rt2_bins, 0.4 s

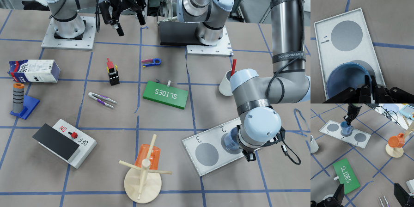R 359 -25 336, 48 39 -79, 71 -70 8, 88. L 643 387 71, -13 30 -94, 99 12 -10, 6. Camera 881 -1 772, -51 8 -86, 2 100 8

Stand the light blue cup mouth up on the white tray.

0 128 128 128 128 128 128 0 128 128 125 127 129 128 254
